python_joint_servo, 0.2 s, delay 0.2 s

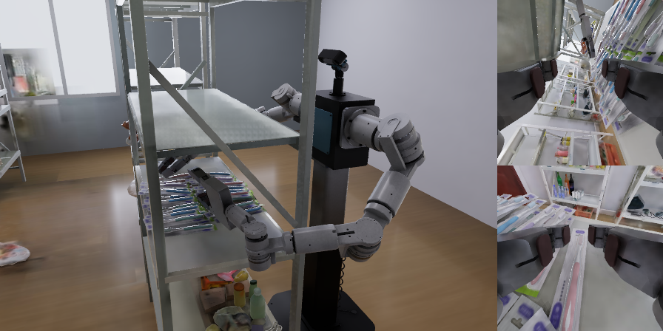R joints 130 -25 35 110 32 -35 -138, 703 -472 43, 81 24 -53, 28 -96 -1, 48. L joints 34 65 -35 -49 35 -64 -8, 630 57 182, 16 -99 -4, -23 0 -97, 102. Camera 892 1350 733, -32 -88 -34, -94 34 0
right.servo_j([2.265, -0.441, 0.607, 1.914, 0.563, -0.608, -2.417])
right.gripper.move(0.048)
left.servo_j([0.595, 1.142, -0.610, -0.848, 0.608, -1.119, -0.144])
left.gripper.move(0.102)

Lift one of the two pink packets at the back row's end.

right.servo_j([2.315, -0.483, 0.593, 1.874, 0.644, -0.662, -2.490])
right.gripper.move(0.035)
